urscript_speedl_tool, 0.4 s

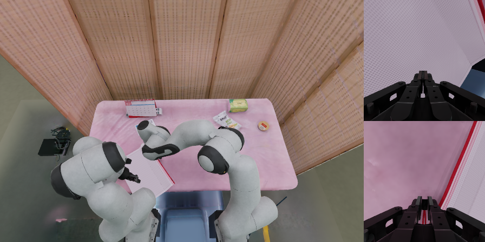R -127 1204 472, 21 97 -14, -52 -1 -85, 10. L -263 1232 318, 55 82 -14, 80 -57 -19, 1. Camera 1256, 1 85 52, 100 -1 0

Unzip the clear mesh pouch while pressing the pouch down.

speedl(in_tool([-0.047, -0.021, -0.011, 0.00, -0.01, 0.00]), a=5) # right
rq_move(255) # right
speedl(in_tool([-0.001, 0.000, 0.000, 0.00, 0.00, 0.00]), a=5) # left
rq_move(255) # left
